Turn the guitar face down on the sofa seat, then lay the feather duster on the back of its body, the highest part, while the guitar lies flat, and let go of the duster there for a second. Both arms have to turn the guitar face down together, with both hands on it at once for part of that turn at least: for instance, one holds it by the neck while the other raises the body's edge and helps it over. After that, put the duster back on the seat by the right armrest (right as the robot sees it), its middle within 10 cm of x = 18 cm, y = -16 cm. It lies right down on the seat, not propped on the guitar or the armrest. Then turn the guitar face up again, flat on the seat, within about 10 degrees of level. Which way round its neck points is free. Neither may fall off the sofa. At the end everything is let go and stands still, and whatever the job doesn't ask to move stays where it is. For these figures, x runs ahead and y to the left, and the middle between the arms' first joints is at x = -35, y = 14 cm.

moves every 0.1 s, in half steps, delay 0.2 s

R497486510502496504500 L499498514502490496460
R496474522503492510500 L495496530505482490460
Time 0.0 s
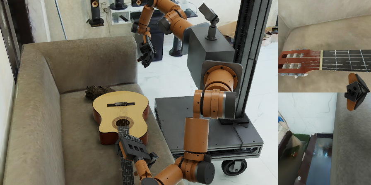C534 R499781776422562489524546586150e528688842 L486784510470595495428481567151e552771492

R492448543508484519500 L490496559510464481495
R488426561511476527500 L486496583513446473494e573552576
R487420569513474529500 L488504583512448477500e583544569
R485416571513474529500 L494514576510454477500
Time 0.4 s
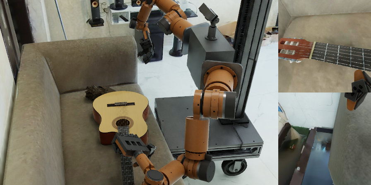C534 R497772783417552483510544589150e526681839 L484783520484599495413488548106e556776502

R485416567513474529500 L495510552508468485500
R485420565513474527500 L497506532505482492500e539508516
R489442545508482519500 L499502514503492494500e534504481
R492464523505490513500 L502504502
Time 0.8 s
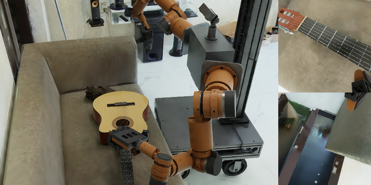C534 R494753798411534469481535592150e521670831 L482784534499600500402499519105e568783516

R497484512503496506500
Le507500493
Le507500493
hold
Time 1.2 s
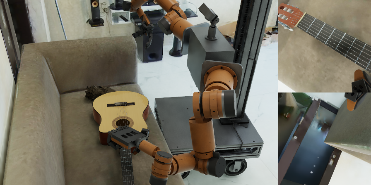C534 R493746803411528464472529591150e521667829 L482785535500600500401500517105e572783514

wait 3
R494480503499494506500 L500508498500496502500
R489462509501490510500 L500518498500494502500
R477428492500486518500 L500540498502490500500
R467398470498484524500 L500556498502486500500e554506520
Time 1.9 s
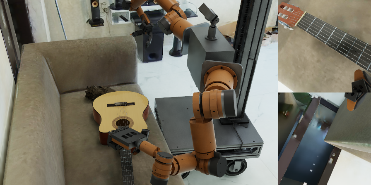C534 R492743804411525461469529591150e521666828 L482786535499600500401499515105e574783514

R462406436494490516500e484446442 L500562500502492498500e549502509
R461418406489494509500e482446436 L500566500
R465434392486498503500 L494548503
R468444382484502498500 L490532503
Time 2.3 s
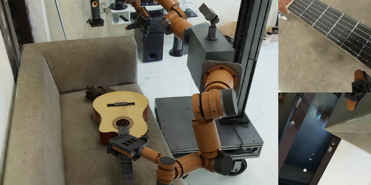C534 R484724793413512453457528586150e520656820 L481798534499600500400499509105e582784518

R470452378484504496500 L488520501500498500478
R471456374482506494500e519468476 L488514503500498500478e501500492
R471460372481506492500e522474486 L488508503500500500475e497498488
R473460371481506494500 L488504501500502498475
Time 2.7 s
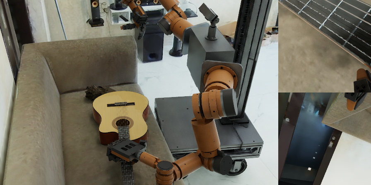C534 R477712767411508454461539583150e519647808 L479805534499600500400499508083e582784520

R475468371481508492500 L486500501500500500473
R475470371481508490500 L488500501500500500473
R477474369481510488500e482490460 L492498501500500500471
R477476369481510488500e476494459 L494496501500500500470
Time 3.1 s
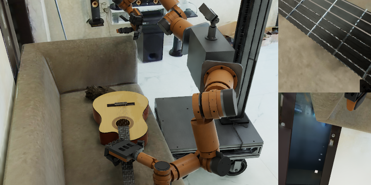C534 R470704738409507459469554578150e519643802 L476805535500600500400500508031e581784519

R481478373481508488500 L498494500
R482484376481508488500 L498494500
R489492412489506491500 L498496500
R496498445492504495500
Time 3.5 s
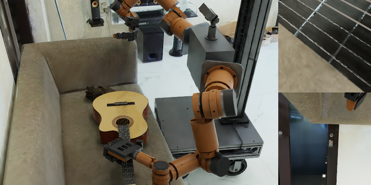C534 R465699710407509465480567571150e514642792 L475805535500600500400500508000e579784518

R498498476
R500502496
hold
hold
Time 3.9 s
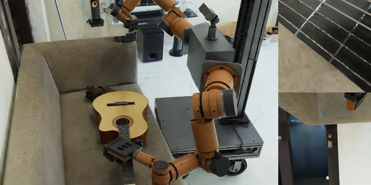C534 R464698699406511467484571568150e510643785 L475804535500600500400500508000e579784518

R497498492 L495490493504496504500
R496496483498502498500 L487482489507492507500
R492492463496502498500 L476468483515494512500
R487488446494502495500 L464452478520498516500
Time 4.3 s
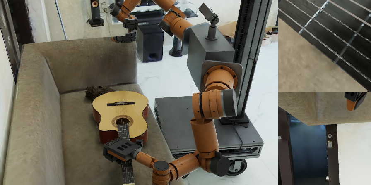C534 R463698698406511467485572568150e509643784 L474803534498600502400498506000e579784518

R484484436490504495500 L460448476521500514500
R483480428490504495500 L460446478521502514500
R486484422491504491500 L465452484515500510500e473492471
R488486422489506491500 L469460489510498505500e483494474
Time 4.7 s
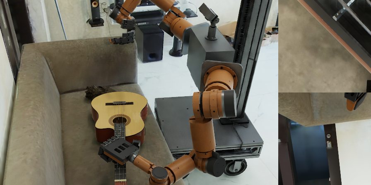C534 R460694686406512469489576564150e507644777 L467793529487598517401486504000e573783517

R494500421489510485500 L478474496504500496500
R502512422490514479500 L484480500499500490500
R515530429489518469500 L486484499498496480500
R525544436488520461500 L488486495501492472500
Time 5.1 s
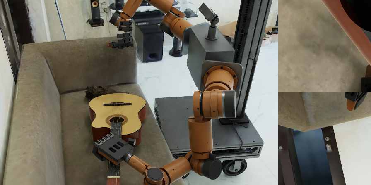C534 R457692669405519475501582558150e504646767 L461785527486596523401485502000e567782512

R536556447492520459500 L493488491503490466500
R538562458494520457500 L495490489504488460500e480478438
R541566468494520457500 L497490488504488456500e471470431
R545568472494520459500 L501492488507488452500
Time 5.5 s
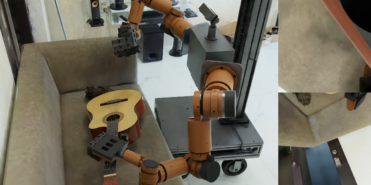C534 R462702656411545488534580549150e501651755 L459782526509596525401510496000e563779504

R545570476494522457500 L501488490507488454500
R547568475494520457500 L501488492507488454500
R545562476494518461500 L503488494508488457500
R536558480496518463500 L504488496508490459500
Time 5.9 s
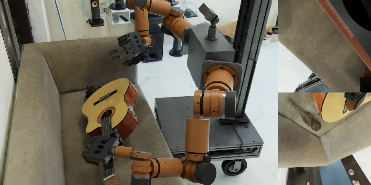C534 R471717651430571500566566536150e499658744 L460780525541585534412547488000e554771491

R532548483497514472500 L502488498506494464500e441470510
R525536487496510478500 L502488500505494470500e443478526
R517524490498506484500 L499484506506494481500
R509512495499504492500 L500492502503498488500
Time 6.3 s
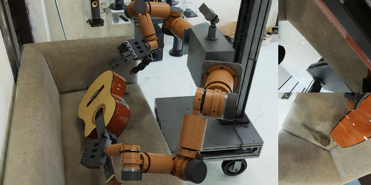C534 R478728647450586505584548524150e498665735 L461779524562567542432572486000e542763488

R504506498 Le484498518
Le490504521
hold
hold
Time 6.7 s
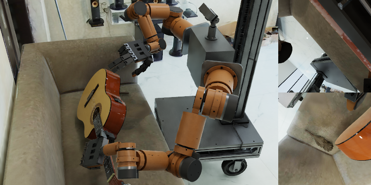C534 R480731646455589505588543522150e498668733 L461777524566561544438577486000e537761491

hold
hold
hold
R484504502500498498500
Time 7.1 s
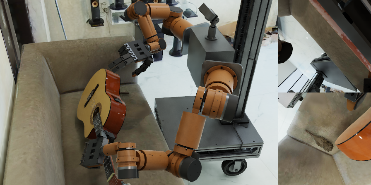C534 R480731646455589505588543522150e498668733 L461777524566560545438577486000e537761492

R470506503502496496500
R449512509502496496500
R433518511503494494500
R435532511502496496500
R443542510500498498500
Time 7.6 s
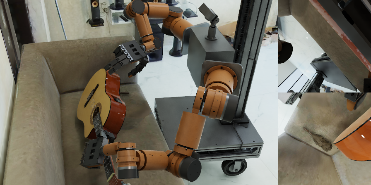C534 R472734647458591504588540526150e495667739 L461777524566560545438578486000e537761492

R461550506
R471550505
R484536502500500500488e497518490
R492522503500500500488e501506492
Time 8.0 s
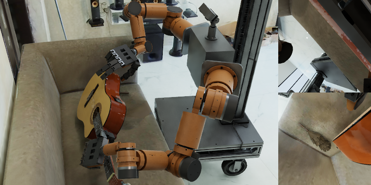C534 R461743648459591504588538528150e490671744 L461777524566560545438578486000e537761492

R494508501502500500482
R494500497502500500482
R492496497500500500481
R492496497500500500482
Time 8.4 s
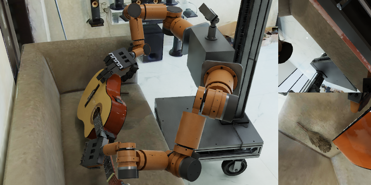C534 R459747649460591505588538528121e490674743 L461777524566561544438577486000e537761492

R492496497500500500480
R492496495500500500485
R494494495500500500482
R499494494500500500489
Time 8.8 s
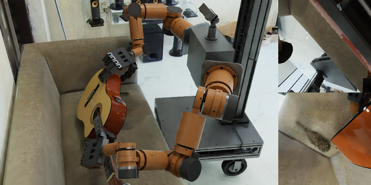C534 R458746648460591504588538528093e490673743 L461777525566560545438578486000e537761492

R500496496500500500492
hold
hold
hold
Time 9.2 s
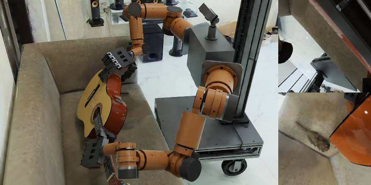C534 R457745647460592504588537528081e490672743 L461777525566560545438577486000e537761492

R500500500500500500507
R502494498 L500504496493502509500
R504490496502500498500 L501506492488506517500
R507482493502502496500 L499508486479512530500e515526526
R509474489503502494500 L498508480470516541500e527536529
R513472489503500494500 L492504483473512546500
R513472491503502494500 L488504483473510550500
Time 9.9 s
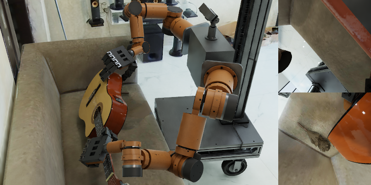C534 R458743646462592506590535528079e491670743 L461778522556577531424562482000e541766495

R517474494503504492500 L483502486479506552514
R523476494503504490500 L477500490482504556506
R527476495503506488500 L475494493484506563500e589544537
R531474493503508488500 L472486495483508567500e582534543
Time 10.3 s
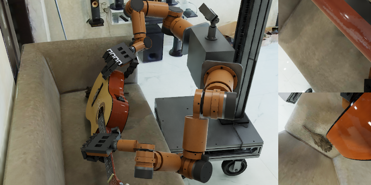C534 R462737644468594510592529526079e494664743 L456777518519598510404521479005e554775501

R535474493501510486500 L476482498485508565509
R535474493502510482500 L478476504490508563508
R533476495502510480500e533462495 L483474506494508556500
R531476495500510478500e532462497 L487474511497510548500
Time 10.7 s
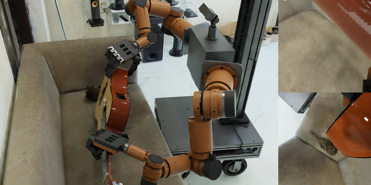C534 R468732644479597514596518520080e499658742 L449772516466594495407466487011e567782512

R522480498499510470500 L491476511494510542500
R516482502498510462500 L495476512494510536500
R505490507496510455500 L497480514495510526500
R499498510493510451500 L499484514494510518500
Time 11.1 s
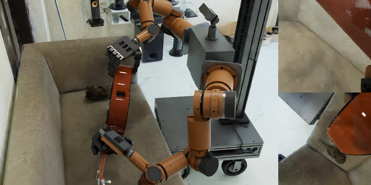C534 R474729643502599516599496512080e503651744 L447767518434575494425434496011e565782520

R491492511495510453500 L501490512495510510500
R487484509496508455500e508484519 L501496512500508502500
R489490509494508457514e507486515 L501494514504506500500
R487496513494508459500 L500494516504504500500
